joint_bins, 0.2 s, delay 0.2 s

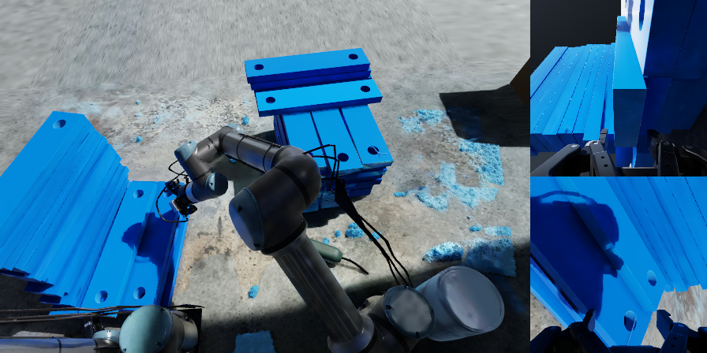R joints 128 -36 63 20 69 -87, 480 361 183, 28 68 -68, 62 42 67, 78. L joints 186 -26 148 -121 -203 90, 86 596 117, 88 48 0, 0 0 -100, 53. Camera -112 18 1168, 56 -1 -83, -6 -100 -3

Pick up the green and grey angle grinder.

128 128 127 132 129 131 228 125 101 128 186 123 156 160
